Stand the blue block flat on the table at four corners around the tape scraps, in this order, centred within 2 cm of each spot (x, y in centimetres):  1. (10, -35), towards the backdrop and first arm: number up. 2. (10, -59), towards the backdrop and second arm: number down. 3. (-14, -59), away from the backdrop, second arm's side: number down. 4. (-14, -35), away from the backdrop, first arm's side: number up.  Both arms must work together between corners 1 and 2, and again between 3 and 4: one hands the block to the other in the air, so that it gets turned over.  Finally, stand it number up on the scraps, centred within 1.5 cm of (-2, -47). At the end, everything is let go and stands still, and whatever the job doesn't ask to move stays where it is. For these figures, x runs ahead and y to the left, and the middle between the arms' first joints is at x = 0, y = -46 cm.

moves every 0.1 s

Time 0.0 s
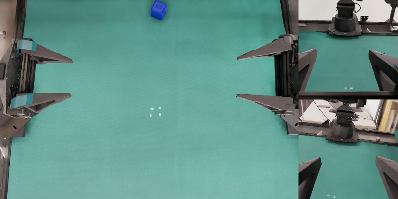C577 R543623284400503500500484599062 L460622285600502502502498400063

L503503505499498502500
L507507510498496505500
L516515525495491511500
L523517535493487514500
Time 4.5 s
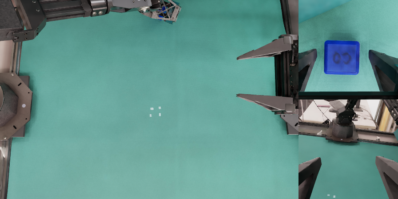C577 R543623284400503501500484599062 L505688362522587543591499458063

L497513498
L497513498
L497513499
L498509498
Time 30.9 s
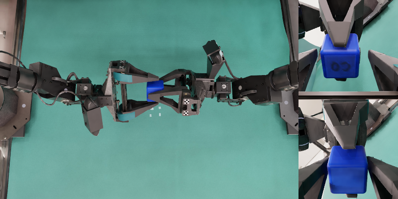C577 R499654285400500500500571570039 L504654286600500501501571430062

L501499502
hold
hold
hold
hold
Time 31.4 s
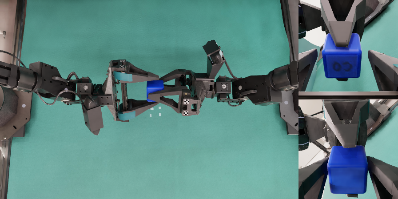C577 R499654285400500500500571570039 L504654287600500502501571430062

L500499499499500499463
L500500499500500500463
L500500499500500500476
L500500499500500500486
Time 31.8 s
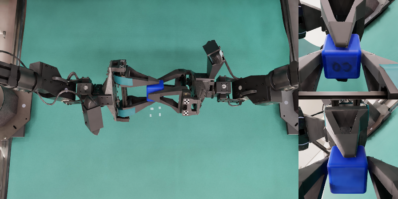C577 R499654285400500500500571570039 L504654287600500502501571429040

L500500499500500500486
L500500500500500500486
R500500500500500500525
R500499500500500500525
R500500500500500500517
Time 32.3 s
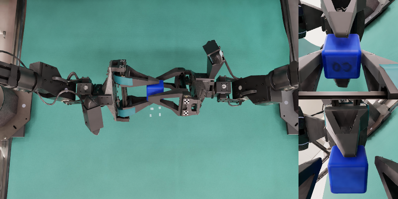C577 R499654285400500500500571570061 L504654287600500502501571429040

hold
hold
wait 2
R505500500 L493501498498501502490
R510500500 L486502496497501505490
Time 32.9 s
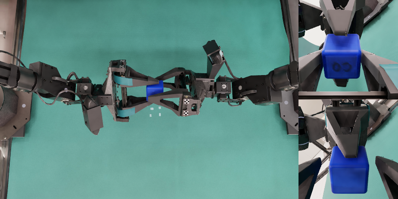C577 R499654285400500500500571570062 L503654287600501502500570429040

R524498500 L475506487490502514490
R535496500 L469510478484503522490
R546490500 L467514470480503530490
R553487500 L469518469479501536490
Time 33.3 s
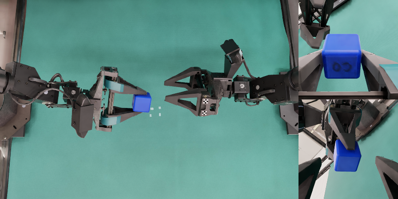C577 R511652285400500500500571570062 L494658279596529496481551416040

R556482500 L471520470480498539490
R555480500499500500500 L475518471481496540490
R551479500 L478516470484492540490
R548478501 L480516470486490540490
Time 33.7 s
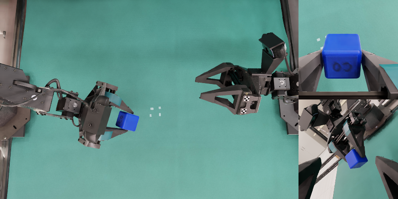C577 R529642284400497500498571571062 L485666268571569489472514405040

R539481502 L481517472493489540490
R532485502500501497500 L481521471495488541490
R522493501500501497500 L482524471499485540490
R514498501499501497500 L483525470502485538490
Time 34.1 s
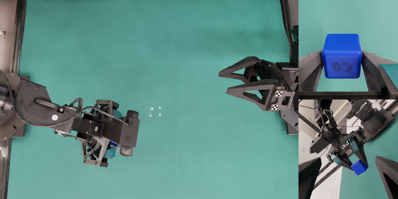C577 R539634285400497501498571571062 L478674258531595492488496401040

R507503501500500497500 L485530474505487533490
R502506500500500497500 L487532478507488528490
R500508500499500497500 L492532487505492517490
R500508501 L496530493503497509490
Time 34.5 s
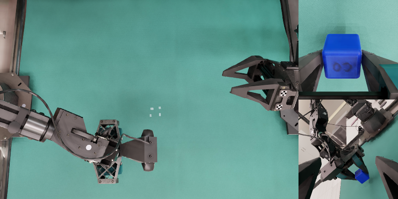C577 R540634285400497500498570571062 L474686250502600499502499400040

R500507501 L499521498501499503490
R500508500 L501514499
R500506501 L501507500
R500505500 L499503500
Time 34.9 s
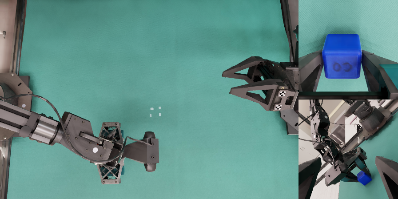C577 R541635285400499500499571571062 L474690250501600500502500400040

R500503500 L499503500
L499503501
L499503501501500501523
L498503500501501501523
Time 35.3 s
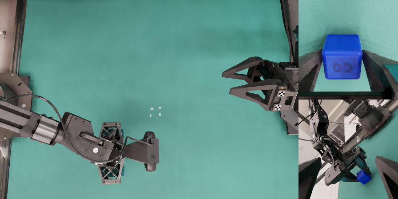C577 R541635285400499500500571570062 L474691250500600500503500400052

L499501500501501500517
hold
hold
hold
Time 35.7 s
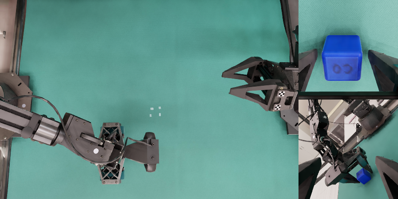C577 R541635285400499500500571570062 L474691250500600500502500400061

hold
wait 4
L500499501500500500463
L500499501499499500463
L500499501499499500476
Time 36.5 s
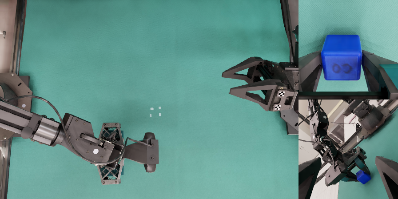C577 R541635285400499500500571570062 L474691250500600501502501400040

L499499500500500500486
L500499500500500500486
L500499500500500500486
L501493500
L500489500
L507479506
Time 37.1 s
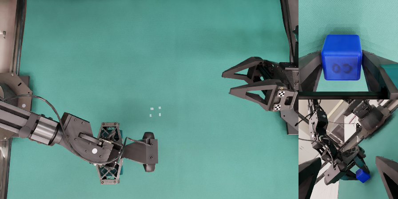C577 R541635285400499500500571570062 L473689250499600501502501400040

L514471511
L531473527
L544480540499498498490
L550489549
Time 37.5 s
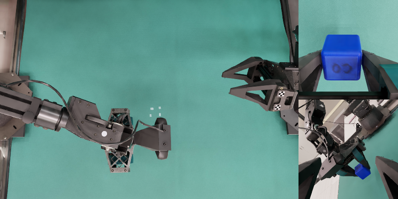C577 R541635285400499500500571570062 L482681260500600500502500400040

L551499551500499500490
L547504546
L543508542500501501490
L536513535
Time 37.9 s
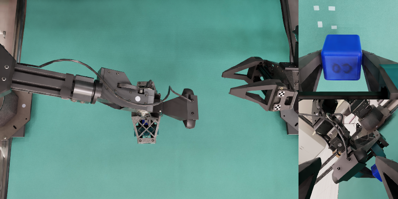C577 R541635285400499500500571570062 L497682276500600500502500400040

L530517529
L520521518
L513523510
L508518504
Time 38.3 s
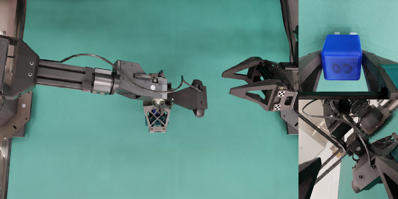C577 R541635285400499500500571570062 L502689281499600500502500400040

L506514501
L505508502
L504504502
L503502502500500499523
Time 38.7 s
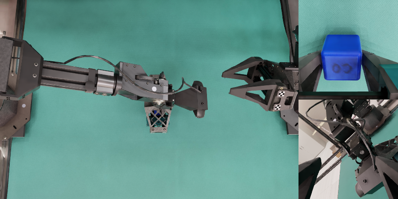C577 R541635285400499500500571570062 L503691281499600500502500400042

L503502502500500499523
L503502502500500499517
L502502502
L501502502
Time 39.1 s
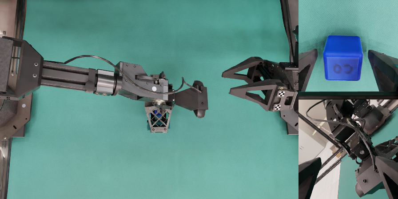C577 R541635285400499500500571570062 L504691282500600500502500400061

L501502501
hold
hold
hold
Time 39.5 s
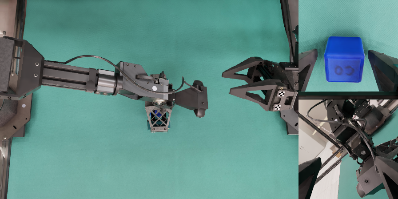C577 R541635285400499500500571570062 L504691282500600500502500400061

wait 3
L500494500
L500488500
L498474500
L498459499
L493445499
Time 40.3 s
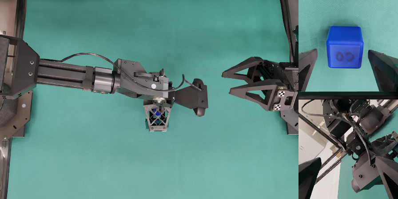C577 R541635285400499500500571570062 L502685282498600500502500400061

L486439500
L480447499
L475460499
L478475498
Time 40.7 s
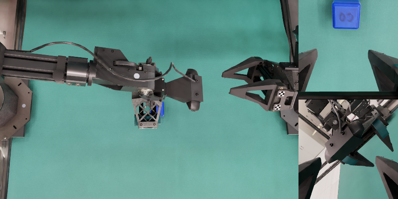C577 R541635285400499500500571570062 L496670282500600500502500400061

L482484499
L489491498
L494494498
L496496498
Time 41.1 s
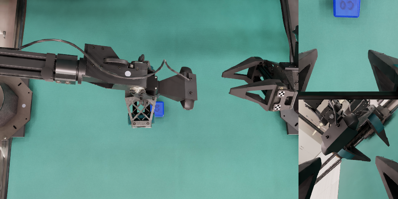C577 R541635285400499500500571570062 L493668282500600500502500400061

L497495498
L497495498
L497495498
L498497498
L499498498
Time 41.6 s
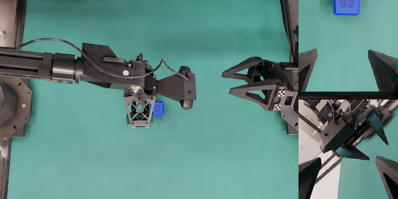C577 R541635285400499500500571570062 L493666282500600500502500400061

hold
hold
hold
hold
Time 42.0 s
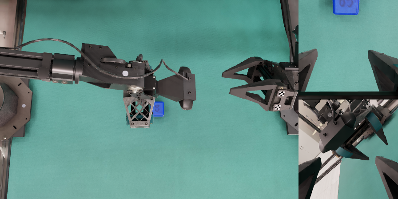C577 R541635285400499500500571570062 L493666282500600500502500400061

hold
hold
hold
hold
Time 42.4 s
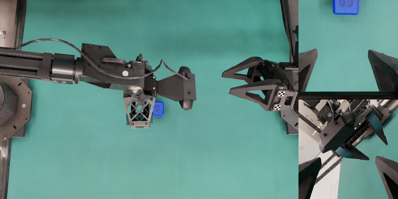C577 R541635285400499500500571570062 L493666282500600500502500400061

hold
hold
hold
hold
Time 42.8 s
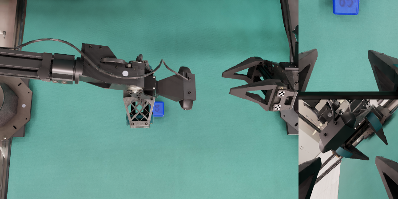C577 R541635285400499500500571570062 L493666282500600500502500400061

done
